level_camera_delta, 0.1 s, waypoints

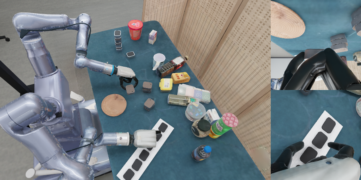R 80 824 249, 31 85 43, 95 -32 -5, 52, tips 8 91 124, -2 133 145, -13 80 91, -31 83 85, -46 81 73. L -35 802 518, 19 73 -65, 96 0 28, 46, tips 13 92 121, 31 131 139, 33 73 86, 42 80 64, 58 79 56. Camera 907, 0 85 53, 100 0 0

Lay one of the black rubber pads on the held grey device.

R527519520513524511508t500501499i500500500 L508500500500481499481t500500500i500500500
